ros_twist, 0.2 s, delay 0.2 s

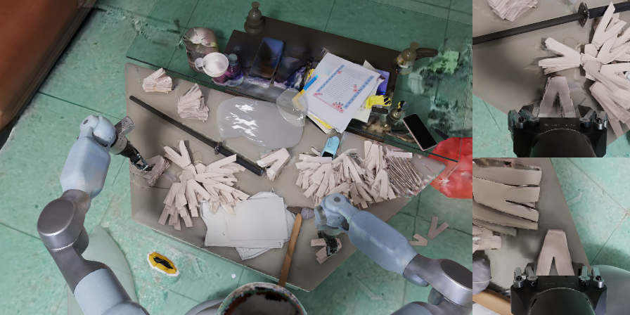R 340 -278 19, -16 -8 -98, -93 -32 18, 65. L 612 385 106, 9 -26 -96, -75 -65 10, 85. Camera 44 35 1409, 42 1 -91, 3 -100 0

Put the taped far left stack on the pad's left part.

right_twist: {linear: {x: -0.003, y: -0.003, z: 0.002}, angular: {x: 0.00, y: 0.00, z: 0.00}}
right_gripper: {position: 0.079}
left_twist: {linear: {x: 0.000, y: 0.000, z: 0.000}, angular: {x: 0.00, y: 0.00, z: 0.00}}
left_gripper: {position: 0.085}
